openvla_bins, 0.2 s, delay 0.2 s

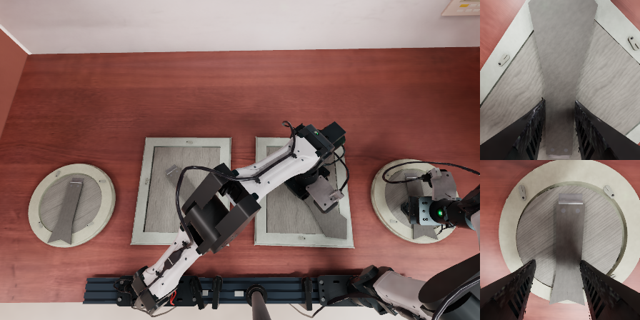R 471 127 746, 0 7 100, 100 1 0, 66. L 185 89 775, 21 54 81, -80 58 -18, 40. Camera 795, -2 -34 -94

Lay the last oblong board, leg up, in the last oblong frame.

122 133 127 121 129 120 183 128 128 128 128 128 128 0
